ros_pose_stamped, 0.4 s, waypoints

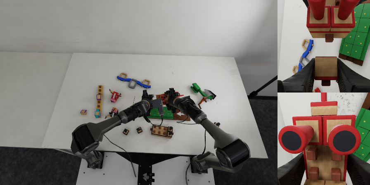R 342 -116 162, 57 28 -78, -78 -14 -62, 65. L 314 -6 180, 58 -23 -79, -82 -18 -55, 31. Camera -81 34 996, 48 3 -88, 4 -100 -1
right_pose: {position: {x: 0.3415, y: -0.1164, z: 0.1624}, orientation: {x: -0.741, y: 0.582, z: -0.144, w: 0.303}}
right_gripper: {position: 0.0647}
left_pose: {position: {x: 0.3137, y: -0.0061, z: 0.1805}, orientation: {x: -0.703, y: 0.631, z: -0.307, w: 0.114}}
left_gripper: {position: 0.0311}

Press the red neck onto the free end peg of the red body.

right_pose: {position: {x: 0.3417, y: -0.1162, z: 0.1624}, orientation: {x: -0.741, y: 0.582, z: -0.143, w: 0.302}}
right_gripper: {position: 0.0249}
left_pose: {position: {x: 0.3129, y: -0.0171, z: 0.1785}, orientation: {x: -0.700, y: 0.636, z: -0.305, w: 0.110}}
left_gripper: {position: 0.0000}
